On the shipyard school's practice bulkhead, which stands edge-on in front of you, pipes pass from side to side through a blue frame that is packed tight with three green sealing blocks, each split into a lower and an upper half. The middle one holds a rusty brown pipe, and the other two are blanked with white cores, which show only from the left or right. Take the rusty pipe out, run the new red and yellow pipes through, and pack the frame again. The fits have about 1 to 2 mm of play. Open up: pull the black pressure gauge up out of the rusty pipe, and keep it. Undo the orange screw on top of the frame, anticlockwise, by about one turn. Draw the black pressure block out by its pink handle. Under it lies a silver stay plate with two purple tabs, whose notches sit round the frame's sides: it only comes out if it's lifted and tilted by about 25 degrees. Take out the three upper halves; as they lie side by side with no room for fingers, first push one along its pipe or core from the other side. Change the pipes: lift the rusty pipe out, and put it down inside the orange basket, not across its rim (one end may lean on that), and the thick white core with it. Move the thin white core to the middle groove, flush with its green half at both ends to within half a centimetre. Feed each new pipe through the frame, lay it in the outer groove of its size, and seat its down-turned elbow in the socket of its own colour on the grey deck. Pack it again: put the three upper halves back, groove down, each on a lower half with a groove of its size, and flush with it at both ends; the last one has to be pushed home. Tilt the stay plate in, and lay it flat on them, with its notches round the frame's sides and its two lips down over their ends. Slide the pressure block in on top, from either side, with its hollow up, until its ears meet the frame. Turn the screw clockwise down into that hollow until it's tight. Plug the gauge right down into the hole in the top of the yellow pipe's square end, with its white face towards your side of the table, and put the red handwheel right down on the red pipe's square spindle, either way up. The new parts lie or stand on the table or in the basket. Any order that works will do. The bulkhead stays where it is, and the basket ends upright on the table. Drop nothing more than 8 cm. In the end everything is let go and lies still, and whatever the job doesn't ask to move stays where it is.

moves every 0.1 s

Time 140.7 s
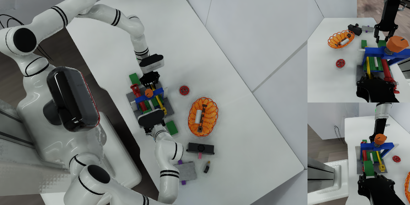C574 R500813317480587546592501539036e513728228 L501822357520587454409499459012e441719398

R496502508 L500502499
R496501506
R497501505
R497501505 L500501500
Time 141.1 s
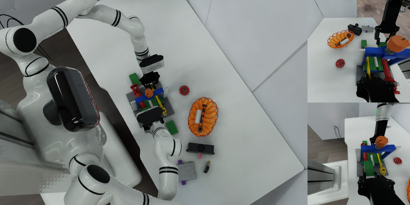C574 R498814320479586546592501540036e513729230 L501823357520587454409499459012e441720397

R497501505 L500502500e497505499
R497501505
R498501502
hold
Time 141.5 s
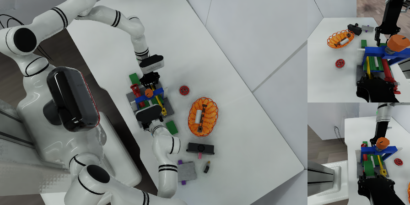C574 R498814321479586546592501540036e513730232 L501823357520586454409499459012e440721397

hold
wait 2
L500500500500501499514
L500500500500501499512
L499500500500500500510
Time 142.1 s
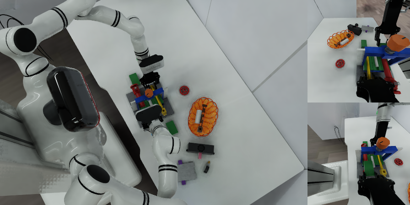C574 R498814321479587546592501540036e513730232 L501823357520586454409500459022e440721397

hold
hold
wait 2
R495501510500499500490 L495489509
R491503520 L491477517
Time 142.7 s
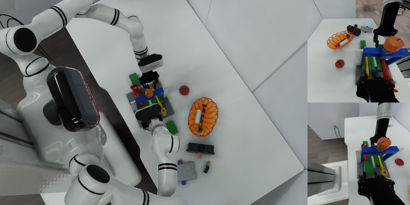C574 R497815323479587545592501540036e513731233 L499820358520586453408500460023e439719399

R492501517 L494483517
R493501514 L490492520500499500524
R494502514 L481495523499500500524
R492501517 L479496528500499501516
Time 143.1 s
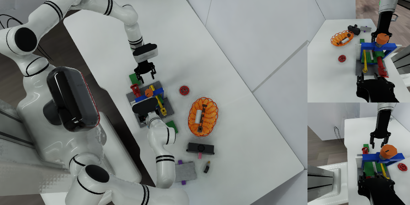C574 R494815329479587545592501540036e513733239 L494816367520586454408500460044e433716404

R494502513 L477502524
R496503509 L474507519
R497503506 L473510518
R498502504 L484506511
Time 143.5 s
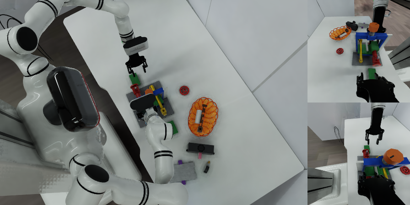C574 R492817332479587545591501540036e513734243 L485819375520587454408500460046e425716407

R499502502 L488506507
R500503502 L488507504
R500503501 L487508505e488509500
R500503501 L490507505e490508499
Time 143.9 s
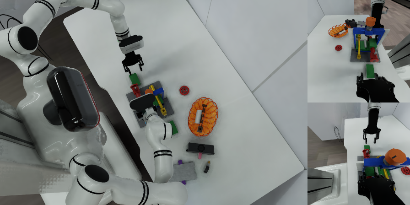C574 R492818333479587545591501540036e512735243 L480821378521586454409500459046e422718408

R500502500 L490507502
R500502500 L492505502500501501500
L494503501
R500501501 L495503501
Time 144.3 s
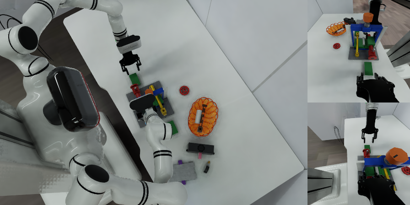C574 R491818333479587545591501540036e512735243 L478823379520587454408500460046e420719408

R500501501 L495503501
R500501501 L495503501
R500502500 L495503501
L497502501
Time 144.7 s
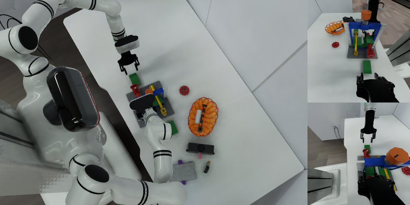C574 R491819333479587545591501540036e512735243 L476824379519587454408499460046e419720408

hold
hold
hold
L502508494
L504517490
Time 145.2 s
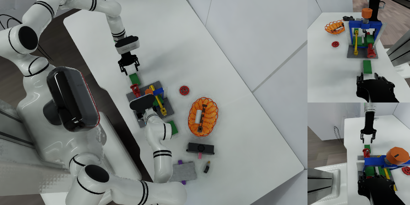C574 R491819333479587545591501540036e512736243 L476827378519587454408499460046e420721407

L504517489
L504513491
L503506496
L501502498
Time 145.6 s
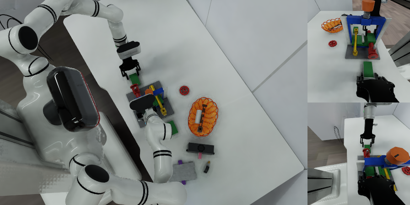C574 R491819333479587545591501540036e512736243 L477831376519586454408499460046e422725404

R500500500500500499514 L501500500500501499460
R500500500500500499509 L501500501500501499460
R500499500500500500508 L501500500500500500465
L500500499500500500465
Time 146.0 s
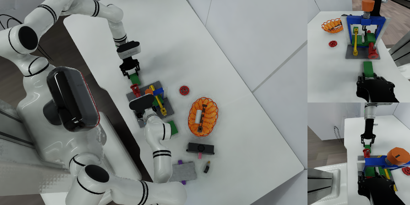C574 R491819333479587546591501541044e512736243 L477831376520586454408500460036e422725404

L500500499500500500465
hold
R506487493 L504489507
R510474485 L508478513
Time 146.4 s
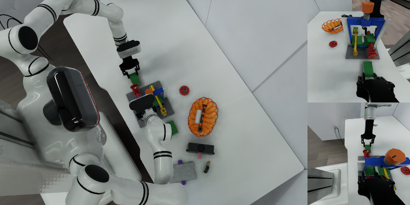C574 R492815331479586546591501541044e513734241 L477829377519586453408499460036e422724405

R521481479 L514473513
R529495475 L515475509
R529500477 L513478505
R527504480 L514482499
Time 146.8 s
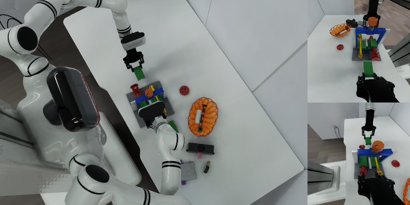C574 R502812323479587545591500542044e515728234 L483820380520586454408499460036e425718407

R527510479 L515485493
R527512479 L516487490
R526512480 L517491485
R526512481 L517495478
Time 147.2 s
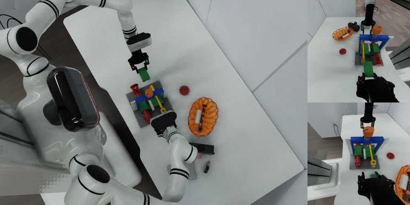C574 R513817315479587545591500542044e514727229 L489815375520586454409499460036e428716407

R524512481 L517496475500500499490e508504495
R514507488 L511498485e504504497
R510505491 L508499488
R511505491 L507500489
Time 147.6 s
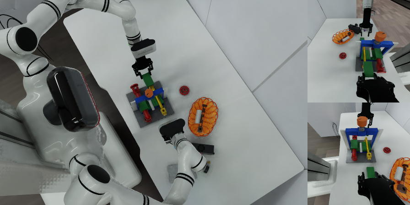C574 R520820309480587545591500541044e513728228 L493815369520586454409499459036e431716405

R511506491 L509498486
R508505494 L506500489
R506503496 L505499491
R504503497 L504499493
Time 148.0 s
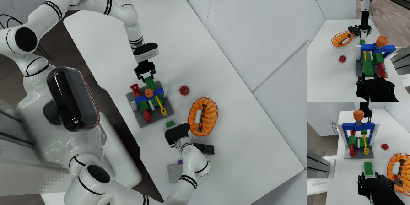C574 R524822306480587545591500540044e513728228 L495814365520586454409500459036e433716404

R503502498 L504499494
R502502498 L503500495
R503502498 L503500495
R503502498 L503500495
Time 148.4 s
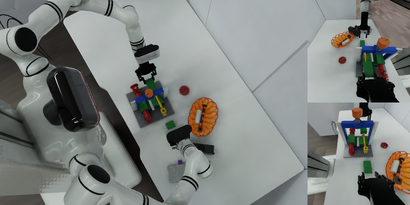C574 R526823305480587545591500540044e513729229 L496814364520586454409500459036e434717404

R503502498 L504499495
L502499496
L501499498
R498499502
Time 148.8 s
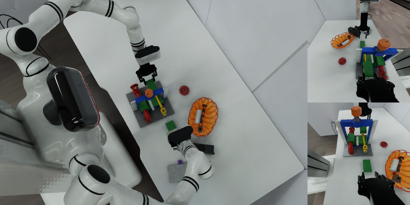C574 R526824304480587545592500540044e513729229 L497814362520586454409500460036e434717403

R499499502
hold
hold
hold
R498508505500500500505
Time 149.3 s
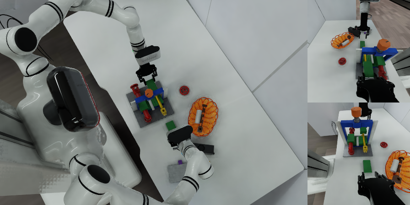C574 R526824305480587545592501540045e513729229 L497814362520586454409500460036e434717403

R496517509500500500505
R495517509
R496513508
R498507505
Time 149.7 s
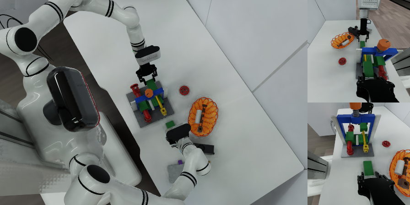C574 R525829308479587546592501540049e512733233 L497814362520586454409500460036e434716403

R499502502
R501500500500499500460
R501500499500499500460
R500500500500500500464
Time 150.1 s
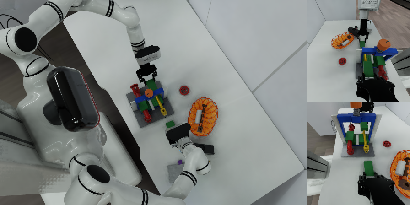C574 R525830308479587545591501541036e512733234 L497814362520586454409500460036e434716403

R499500500500500500466
R500501499500500500466
R500501499500500500466
R498486499499500500490 L505501490
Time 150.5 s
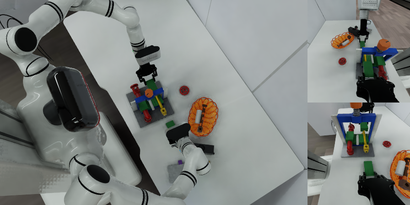C574 R524829308479587545591501541036e512732234 L497814362520587454409500459036e435717403

R495470499498500501490 L509503481
R501477497 L507502482
R499480495496500499490 L505502486
R489473497494501501490 L507502487
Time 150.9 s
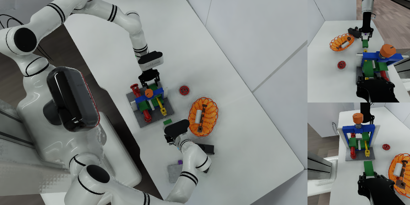C574 R520819308477588542592505539036e515727231 L500815356520586454409500459036e438717401

R489467499495499501490 L508502483
R487476506493499501490e509489509 L506503487
R483484515492500501490e510495522 L503504491
R479487522494499502490 L503504494
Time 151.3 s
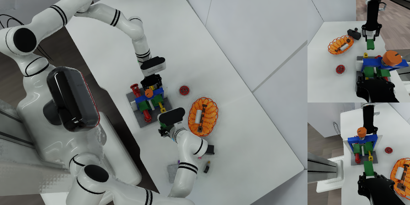C574 R514810312475591533592512537036e519722234 L502816352520586454409500460036e440718399

R488492513497498501490 L502503497
R492498513498498500490 L501503499
R491502513497500501490 L501503500
R489500516498499501490 L500504499
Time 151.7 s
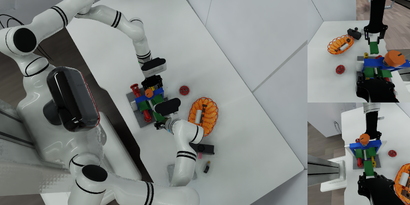C574 R510809317473592529592515537036e521721242 L503817351520586454409500460036e441719398

R492501512498499501490 L500503499
R494501509498500501490 L501502499
R495500507 L500502499
R496500506499499500490 L500502500
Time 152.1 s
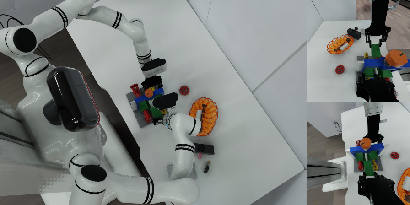C574 R507809320472592527591517537036e521722247 L503818351520586454408500460036e441720397

R497501505
R497501505499500500490 L500502500
R497500505
R497500505499500500490 L501502500
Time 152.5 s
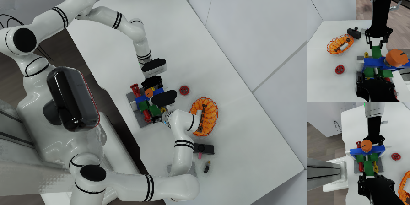C574 R506809322472592526591517537036e521722249 L503819351520586454408500460036e441720397

R498500503
hold
hold
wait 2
L500500500500500500514
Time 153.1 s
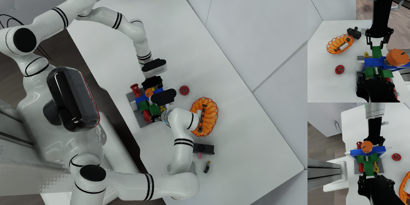C574 R506809323472593526591517537036e521722250 L503819351520586454408500460036e441720397

L500500500500500500509
L500500500500500500507
hold
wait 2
R496501510 L499488509500498500500
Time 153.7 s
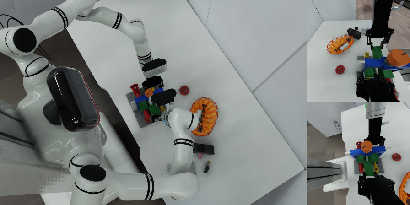C574 R506810323472593525592517536036e521722251 L503818351520586454409500459044e441720397

R492501519 L498476517500496500500
R492500516 L499481517501497500500
R492501516 L506490519501491500511
R492502518 L513493522500484501511
